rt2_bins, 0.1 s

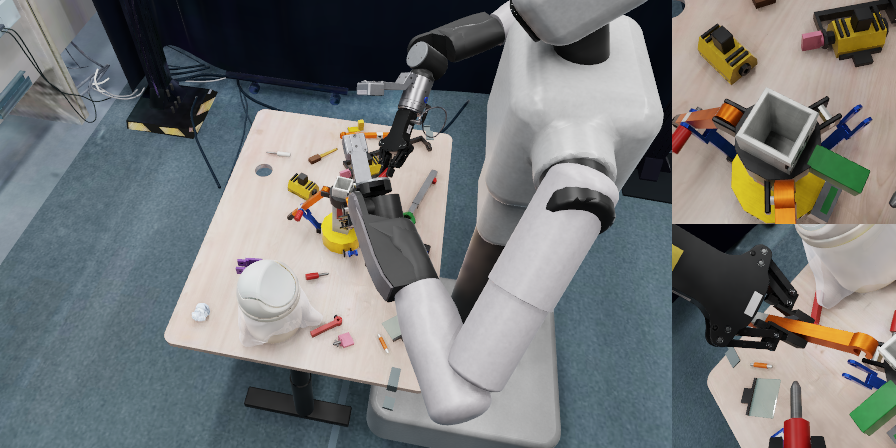R 255 -99 256, 17 81 -56, 66 -52 -54, 14. L 303 13 201, 20 -46 -87, -91 -41 0, 13. Camera 214 696 1121, 11 -59 -80, -98 -19 0

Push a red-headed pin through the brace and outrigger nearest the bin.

0 127 129 129 128 129 129 255 128 128 128 128 128 128 255
